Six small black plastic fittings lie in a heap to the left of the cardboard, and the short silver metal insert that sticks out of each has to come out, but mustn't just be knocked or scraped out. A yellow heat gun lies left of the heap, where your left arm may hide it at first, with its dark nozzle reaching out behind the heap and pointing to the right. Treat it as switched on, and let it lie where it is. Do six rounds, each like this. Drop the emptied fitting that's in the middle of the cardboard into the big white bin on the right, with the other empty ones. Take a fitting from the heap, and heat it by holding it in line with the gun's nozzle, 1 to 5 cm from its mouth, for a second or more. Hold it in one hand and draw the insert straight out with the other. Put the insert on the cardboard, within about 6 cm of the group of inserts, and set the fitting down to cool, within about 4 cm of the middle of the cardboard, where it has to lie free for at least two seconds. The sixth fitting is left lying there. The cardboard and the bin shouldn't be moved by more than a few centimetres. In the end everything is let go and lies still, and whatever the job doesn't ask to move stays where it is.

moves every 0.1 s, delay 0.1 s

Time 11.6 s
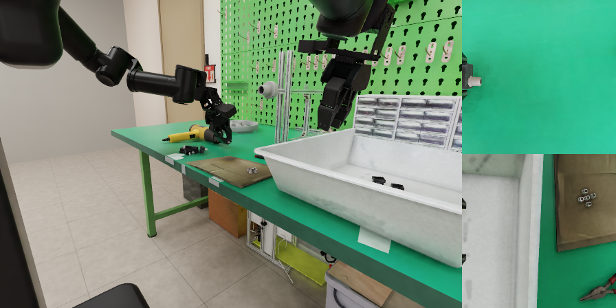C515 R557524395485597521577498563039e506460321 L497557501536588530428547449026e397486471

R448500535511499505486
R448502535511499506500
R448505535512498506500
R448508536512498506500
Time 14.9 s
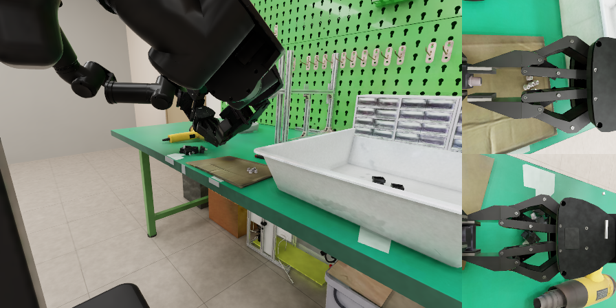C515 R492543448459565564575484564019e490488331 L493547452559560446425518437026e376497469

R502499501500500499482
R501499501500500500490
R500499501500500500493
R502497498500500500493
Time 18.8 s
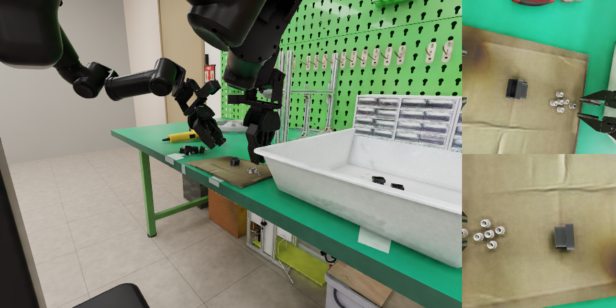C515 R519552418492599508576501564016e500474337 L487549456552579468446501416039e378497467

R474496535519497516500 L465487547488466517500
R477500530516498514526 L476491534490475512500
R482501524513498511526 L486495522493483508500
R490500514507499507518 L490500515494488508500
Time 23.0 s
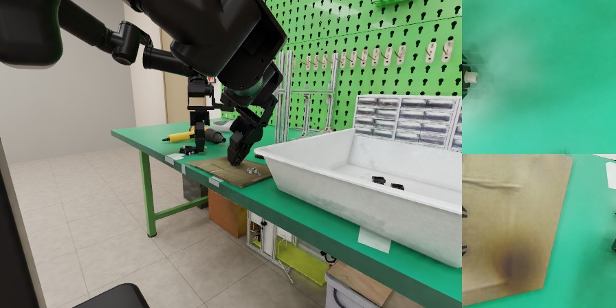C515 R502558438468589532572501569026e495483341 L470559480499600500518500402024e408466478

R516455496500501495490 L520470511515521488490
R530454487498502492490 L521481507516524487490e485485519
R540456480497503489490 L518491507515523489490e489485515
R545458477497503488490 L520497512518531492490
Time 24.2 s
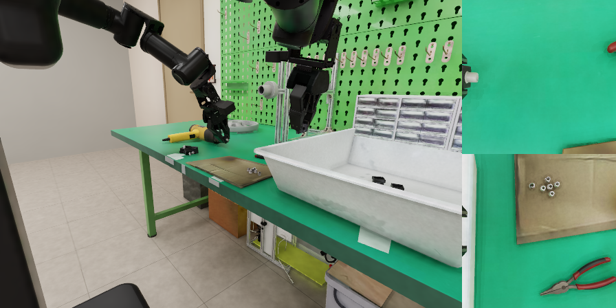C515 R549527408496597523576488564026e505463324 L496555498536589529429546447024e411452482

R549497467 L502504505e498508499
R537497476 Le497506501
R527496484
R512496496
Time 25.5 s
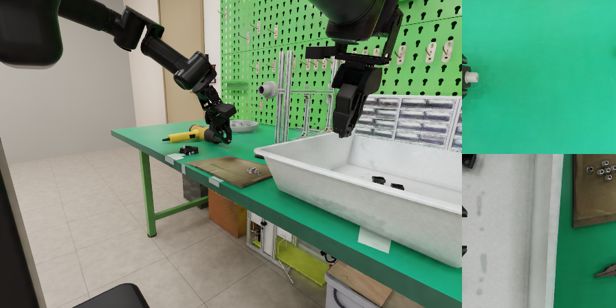C515 R568527395496597523576488563026e506460324 L497556501537588530428547450024e411455481

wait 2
R500500500500500500517
R500499500500500500517
R488498506502500502515
R476498512504500504505
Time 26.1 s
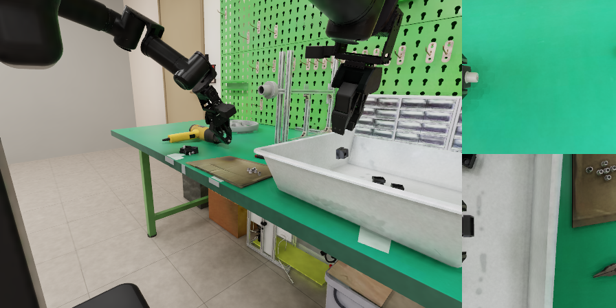C515 R567526396496597524577488563039e506460324 L497556501537588530428547450024e411455481

R459500520506499506482
R448500525507499508481
R441501528508498509486
R441501528509498508500
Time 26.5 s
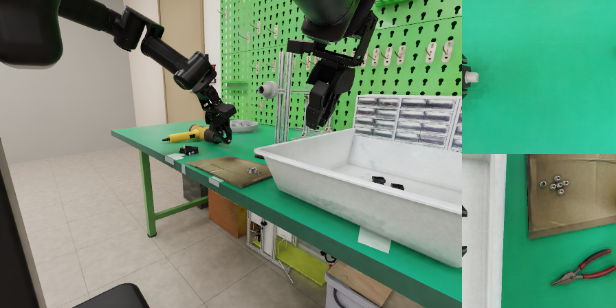C515 R551524405487594533577489563025e504462319 L497556501537588530428547450024e411455481

R441504530509498508500
R442507531510498508500
R443511534511498508500 L504497487496501499490
R444515535512498508500 L508494475491502498490
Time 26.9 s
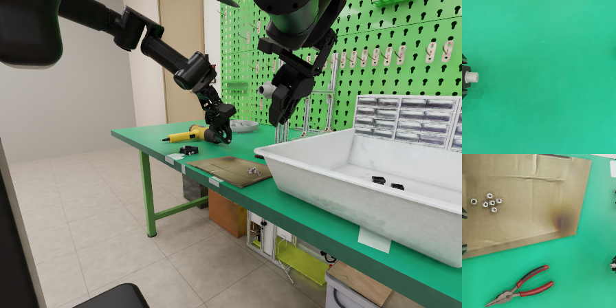C515 R529525418477586546577488562023e501468316 L497556500537588529428547449024e410455481

R446519538513498508500 L508489456482505494490e481502515
R447522538514498508500 L505485445475506491490e469505522
R449523538514499507500 L494488438467507489490
R452524537514499507500 L489489436464509487490
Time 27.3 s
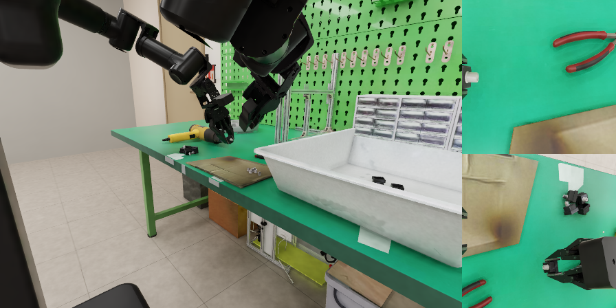C515 R509531434469573561577482561023e496477319 L499552481546589501427538443024e403456486

R462520528511499506500 L484491443465508488490
R472517519507500504500 L483492443465508489490
R485510508503500502500 L487495455473506491490
R492505502 L490499471481503494490
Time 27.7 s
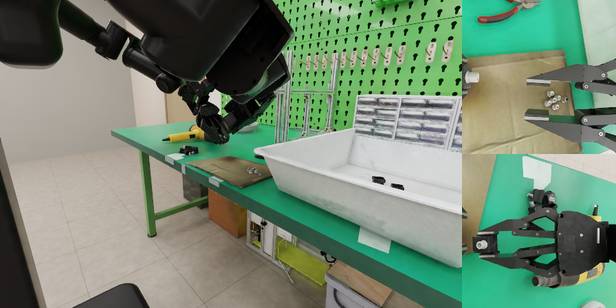C515 R496537444464561571578478559023e491486322 L495547457558568455425522438024e389463491

R498503499 L496500485491502497490
R498502499 L499501497
R499502499 L501499500
R499502499
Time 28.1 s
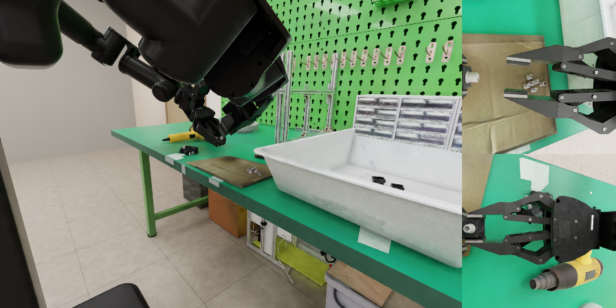C515 R496537445464561571578478559023e490486323 L493547452559560446424517437024e386468490

R499502499
R498502499
R499501499
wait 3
R497504505498498501495
R495508511496496502495
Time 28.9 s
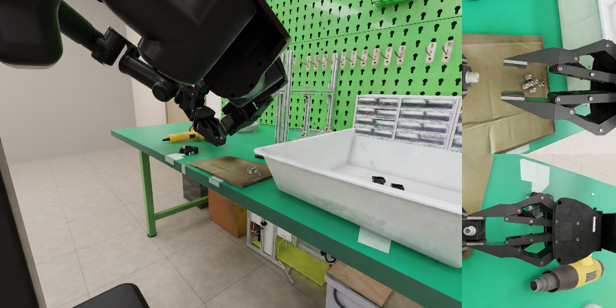C515 R495538444463561570578480559023e490486323 L493547451559560446424518437024e386468490

R496507513498497501500
R498504511
R497505508
R497505508
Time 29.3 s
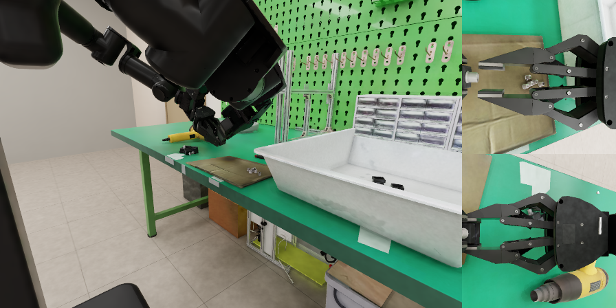C515 R493541448460562567576483562019e490488328 L493547451559560446424518437024e386468490

R498502506
R500500503
R501499502500500499482
R501499502500500499482
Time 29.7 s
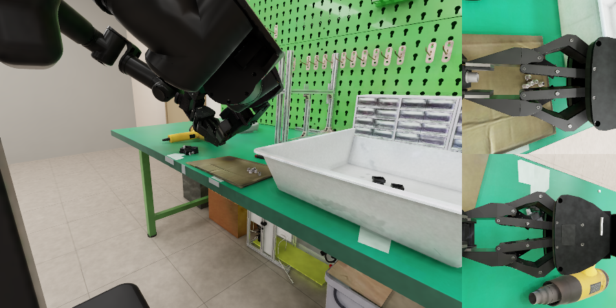C515 R492543449459562567576483562015e490488330 L493547451559560446424518437024e386468490

R501499502500500500490
R499499501500500500494
R501497498500500500494
R503494495500500500494
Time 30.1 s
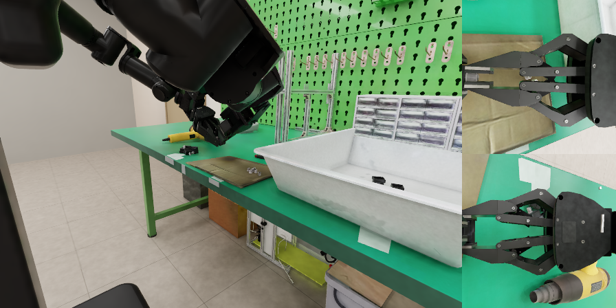C515 R493542449460563567576482562007e490488330 L493547451559560445424518437024e386468490

R504492494
R504492493
R504496495
R503499497
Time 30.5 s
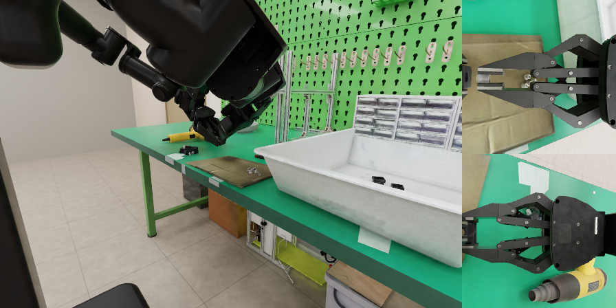C515 R493540447460563567576482563007e491487328 L493547451559560445424518437024e386468490

hold
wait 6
R508494490494500497494
R515488480489501494494
R533499474479502487494
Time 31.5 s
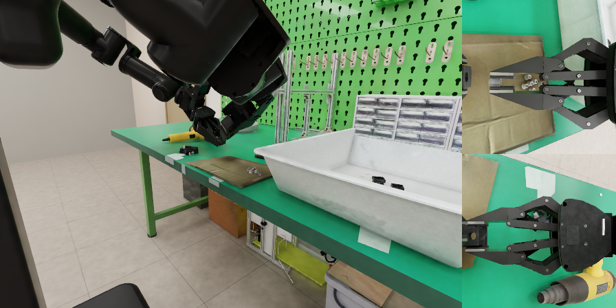C515 R495539444461567563576485563007e492485327 L493547451559560445424518437024e386468490

R545517469471502483494
R550522470468502482494 L506505491503499503490
R552523471467503481494 L512510482506498506490
R542521479473502484494 L517511469508500507490
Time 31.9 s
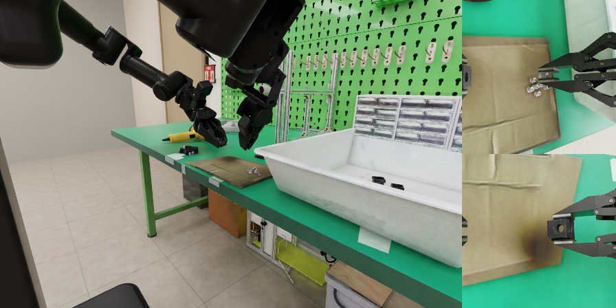C515 R513547429482594529576495564007e498478333 L495549451558563449425517436024e389467489

R531519486480501488494 L518513467509499507490
R519519491488500493494 L514513475506500505490
R510519496494500497494 L508513482503501502490
R504519499 L503517494
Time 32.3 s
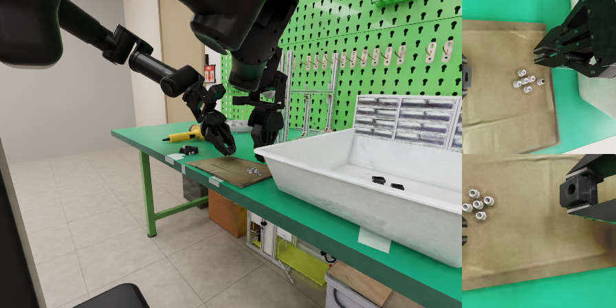C515 R524555424496600505577500564007e500474345 L501553441554572456425518437024e399468484

R502520500 L500518493
R499514500 L499512496
R499506499 L498506497
R499501501500500499514 L499502498500501501515
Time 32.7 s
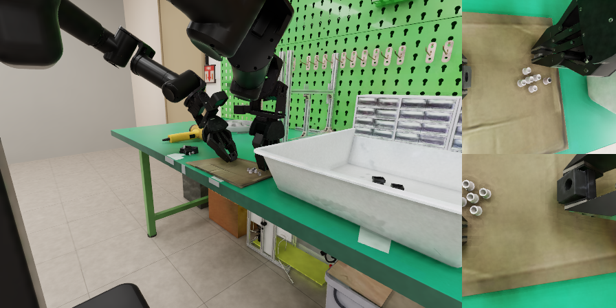C515 R525561423496600504577500563007e499476347 L502558440553573457425518437024e401470481

R500501501500500499510 L499502497500501501515
R500502501500499500507 L499502497500500500513
L499502498
L498502498
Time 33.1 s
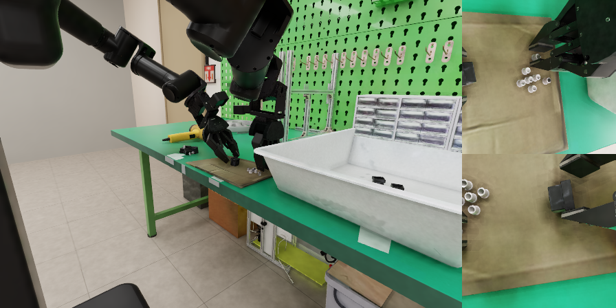C515 R525561424497600504577500564016e498476347 L503558439553573457425518437037e402470481

L498501500
hold
hold
hold
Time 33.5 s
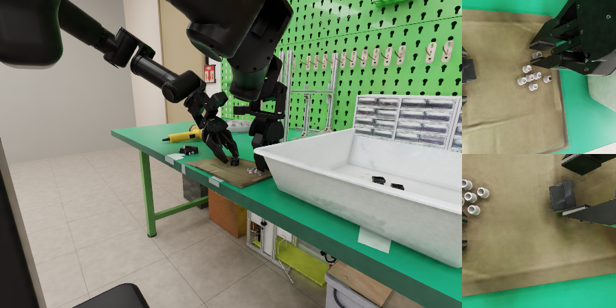C515 R525561424497600504577500564016e498476347 L502558439553573457425518437037e401470481

hold
R500496500 L494491505
R500492500 L488483511
R500483500 L481477526511507501500
R501476499 L475477534522514502500
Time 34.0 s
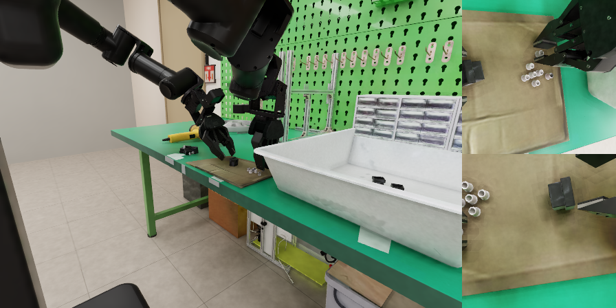C515 R524559424496600504577501564016e499476347 L498555442551575458423518439037e398466485

R494474506505498503500 L472475541532522503500
R486476512509495508500 L468478545537526505500
R475486518515492514500 L466482548537529508500
R468495521518491517500 L464486550535531510500e502457505
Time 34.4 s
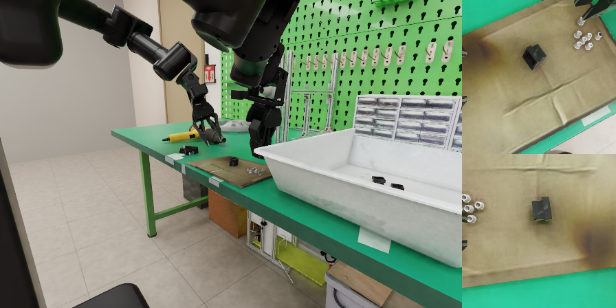C515 R519551428487598512573501568016e500474343 L484548458535592482407531478037e397449491

R472501516515493515524 L465493550530532514500e503465501
R478502512512495512524 L464499546524531518500
R489501506507498507517 L474501538518524514500
R498501500 L483500529513517510500
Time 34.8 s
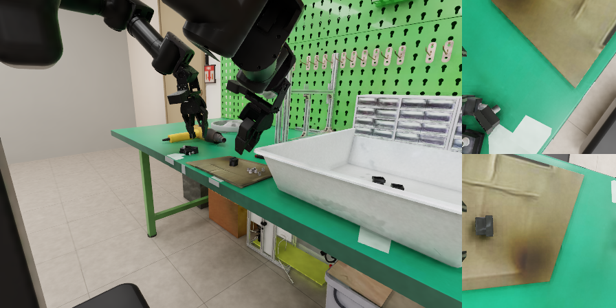C515 R509550434467590529566500575037e499477339 L469547476513599509405509530037e399436492

L492500515506508506500
L499499506502502502500
L501498501
hold
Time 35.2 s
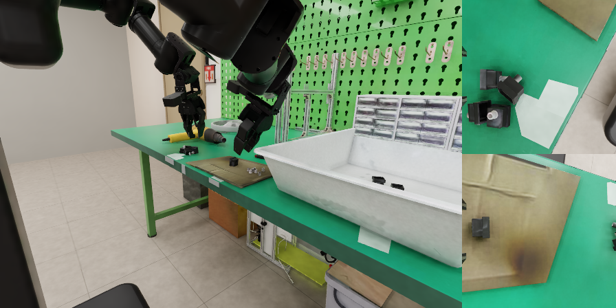C515 R508550434466589530566500575039e498478339 L466547481507599516409500540037e401433490

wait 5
R492506505500498500500 L498510497
R483512510500496500500 L496521494
R481517510499496500500 L495526495
R486518507 L497524499
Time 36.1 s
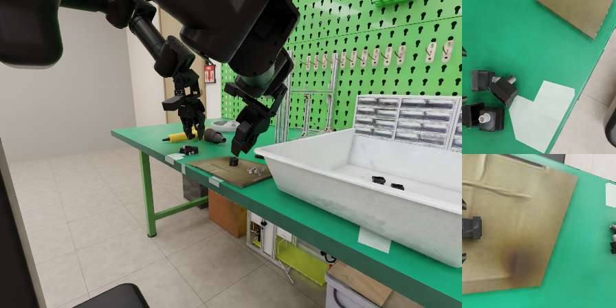C515 R505552436465589529564500577039e497479341 L466551480507598516409500541037e402435490

R491519506 L500521503
R491519506 L500521503
R493512503 L500514501
R496505501 L499506499
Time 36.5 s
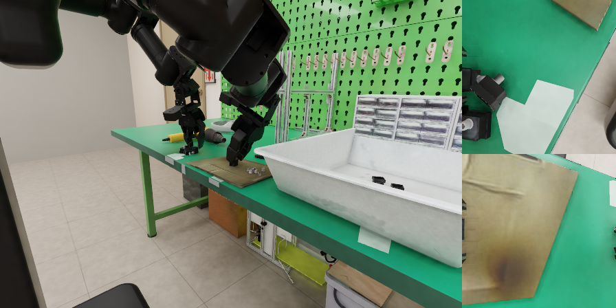C515 R502559439465589528563500578039e495482344 L466559481507598516409500541037e404440489

R499501500500500499461 L500501499500501499462
R499500500500500499461 L500500499500501499462
R499500500500500500472 L499500500500500500474
R500501500500500500478 L499500501500500500476
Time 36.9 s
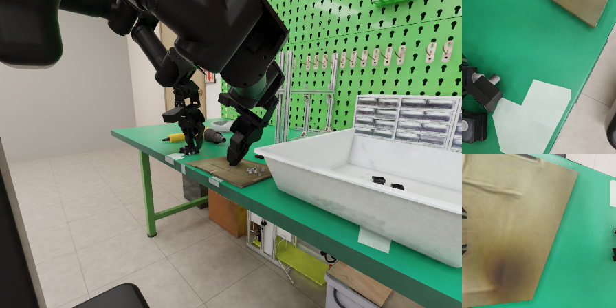C515 R502559439465589528563500577023e495482344 L466560481508598516409500542024e405441488

R499501500500500500478 L499500501500500500476
R499500501500499500478 L500500501500500500476
hold
hold
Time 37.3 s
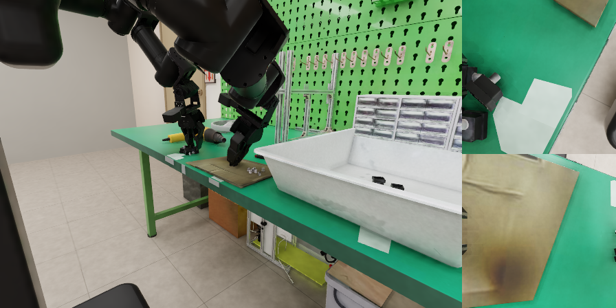C515 R502560439465589528563500578023e495482344 L466560481507598516409500541024e404440489

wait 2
R500487500 L500489500
R500474500 L500477500
R511462497501502497490 L509470503500493494490
R522457492501505493490 L519469506501487487490
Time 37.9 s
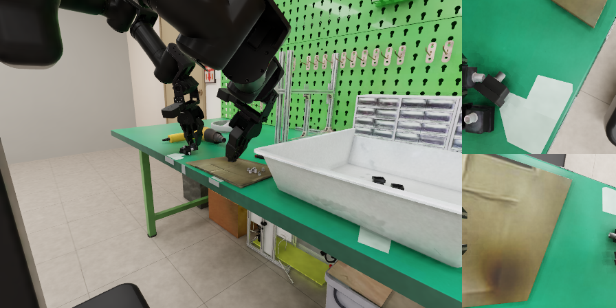C515 R501554438465590527563501578023e496480343 L466554481508598517408501540024e403438490

R537457484501508488490 L530479509501476479490
R545458480501509485490 L538489511501468473490
R551460477500509485490 L533500508497467478490
R551461477500509485490 L527506504493469484490
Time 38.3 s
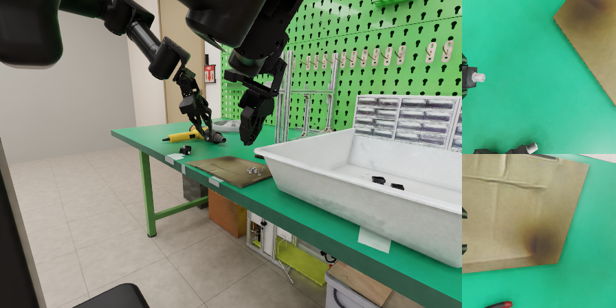C515 R515539432483594530570490571023e501474334 L478547488530592527405530505024e400441491

R553467474500508487490 L526506507492472488490
R554472472501507489490 L523508505491476491490
R557481469501505493490 L524512514491478492490
R559487468500504495490 L526516522492479491490
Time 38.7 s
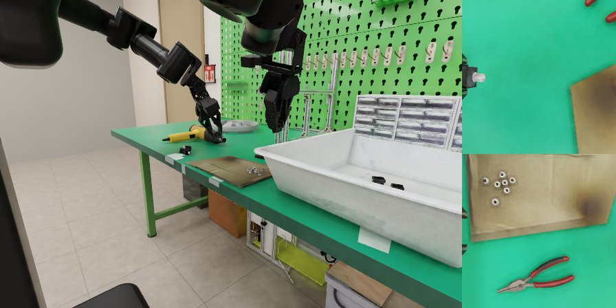C515 R535528422501595531574478564023e504467326 L488549492534589530416543467024e402454487

R560494465500503498490 L520516523495486494490e506526486
R559496466 L514514519496492497490
R559498465 L507509509498496498490
R556498467 L502503502
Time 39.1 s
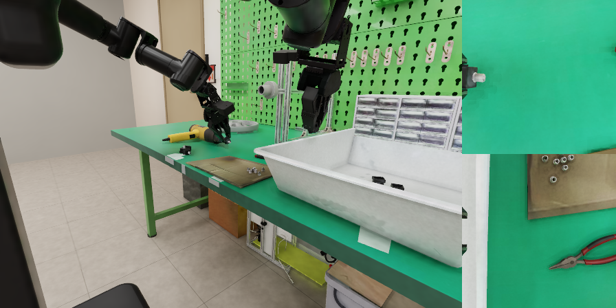C515 R557527409504595531574476563023e505463322 L496554500536588530427547450024e404462483

R544497475 L501501497
R532497483 L501500498
R517496493
R507496498
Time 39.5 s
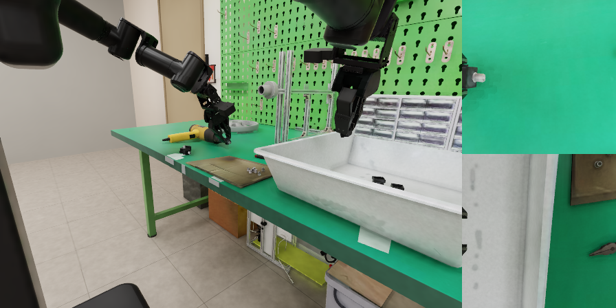C515 R573527400504595531575477562023e506461325 L496555501536588530428547450024e405463482

R502497501
R501497501
R501497501
R501497501
R501498500
hold
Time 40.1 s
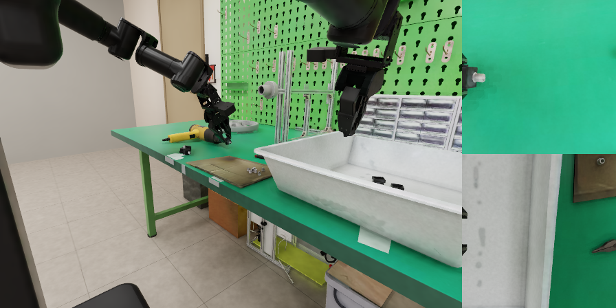C515 R573527400505595531575476562023e506461325 L496555500536588530428547450024e405463482

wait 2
R501499500500500499520
R501499500500500499520
R487499505501500502517
R474499509502500505505
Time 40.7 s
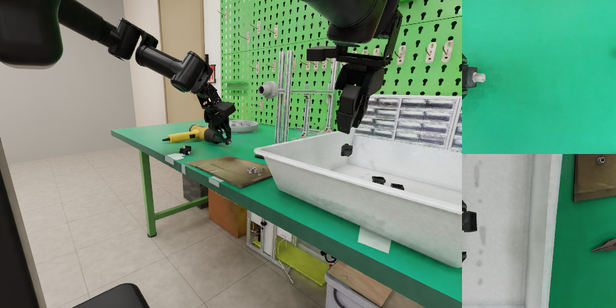C515 R573526400505595531575476562039e506461325 L496555500536588530428547450024e405463482

R454500516504498509481
R443500519504497511481
R437500522505497512486
R436500523505497512500
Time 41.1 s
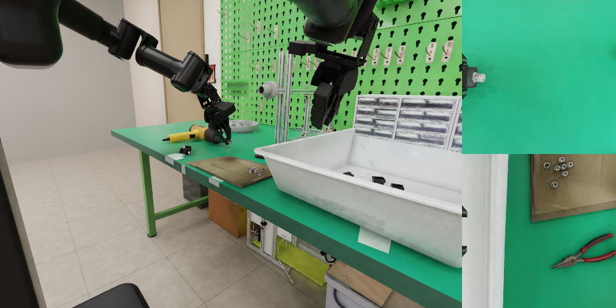C515 R555524407492593537577482562025e504463320 L496555500536588530428547450024e405463482

R437504524506497511500
R438506527507497510500
R440512529508498509500 L504497488496501499490
R441514534510497509500 L507494476492502498490
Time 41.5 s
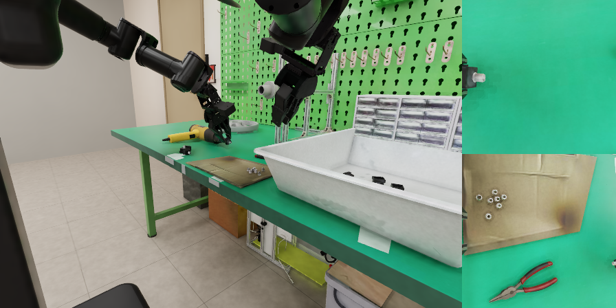C515 R531525418478587545577487562023e502467317 L496554500537588530428547449024e404463483

R443520536511497508500 L507491457483505495490
R446523539512498507500 L503489445476506492490
R447525539512497507500 L495490441469507490490
R449525538512497507500 L489492440466508489490
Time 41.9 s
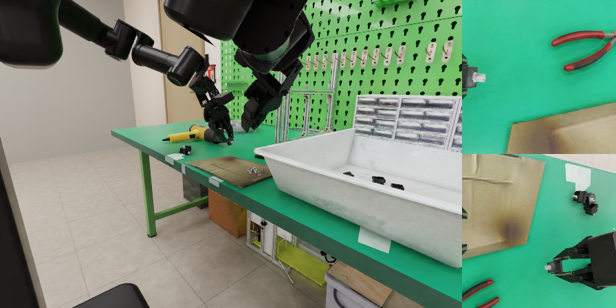C515 R510531433469575558576484562023e497476320 L499551481546589502428539443024e398464486

R461521529509499505500 L485494444466508489490
R470517521506499504500 L485496444467508489490
R484510510503499502500 L487499458475506492490
R492506503 L489501471482504496490
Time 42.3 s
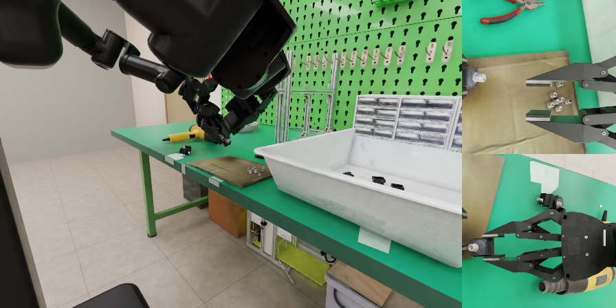C515 R497537444464566566576480562023e492484324 L495547457557571458425523438024e385471489

R498503499 L494500486491502498490
R498503499 L498501497e495508497
R498503499 Le497505498
R498502500
